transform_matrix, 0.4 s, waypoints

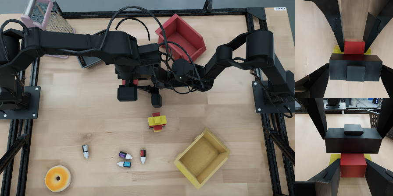R 57 35 35, 1 97 -24, 100 -1 1, 26. L 57 59 72, 0 -3 -100, -100 0 0, 57. Camera -201 -2 802, 25 0 -97, -3 -100 -1
right matrix: -0.003 1.000 0.011 0.057 0.241 -0.010 0.971 0.035 0.971 0.006 -0.241 0.035; gripper: 0.026
left matrix: -0.003 -1.000 -0.005 0.057 -1.000 0.003 -0.026 0.059 0.026 0.005 -1.000 0.072; gripper: 0.057

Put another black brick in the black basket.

right matrix: 0.001 1.000 0.014 0.056 0.264 -0.014 0.964 0.033 0.964 0.003 -0.264 0.030; gripper: 0.014
left matrix: 0.006 -1.000 -0.002 0.057 -0.999 -0.006 -0.036 0.059 0.036 0.002 -0.999 0.098; gripper: 0.046
